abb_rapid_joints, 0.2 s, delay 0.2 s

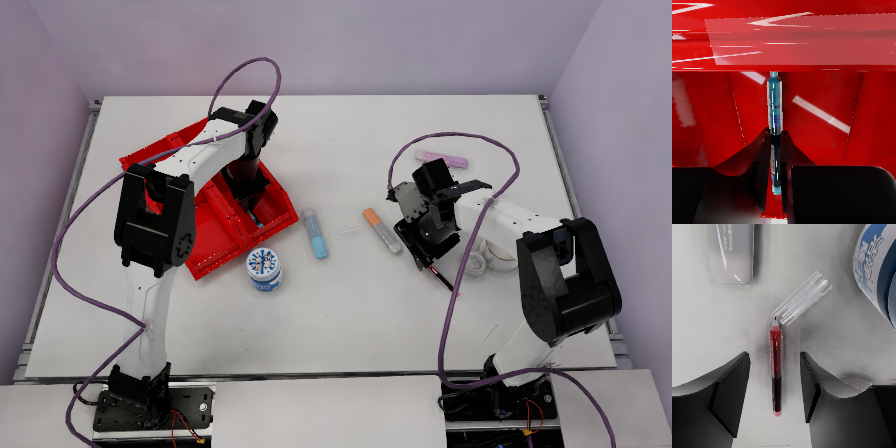R joints 19 94 55 -38 -5 -19, 279 -208 26, 20 17 -96, 62 -79 -1, 39. L joints -21 130 107 -64 -15 -52, 414 165 30, 16 23 -96, 52 -84 -11, 9. Camera -180 -4 953, 50 -2 -86, -3 -100 1
T_ROB_R: MoveAbsJ [18.8,94.3,55.1,-37.6,-5.3,-18.8], vmax, fine, tool0;
T_ROB_R: g_MoveTo 38.8;
T_ROB_L: MoveAbsJ [-21.5,130.0,107.3,-64.4,-15.4,-51.8], vmax, fine, tool0;
T_ROB_L: g_MoveTo 8.9;

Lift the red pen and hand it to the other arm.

T_ROB_R: MoveAbsJ [18.8,95.9,54.2,-35.4,-4.8,-17.8], vmax, fine, tool0;
T_ROB_R: g_MoveTo 37.7;
T_ROB_L: MoveAbsJ [-21.6,129.9,108.1,-63.6,-14.6,-52.5], vmax, fine, tool0;
T_ROB_L: g_MoveTo 0.0;
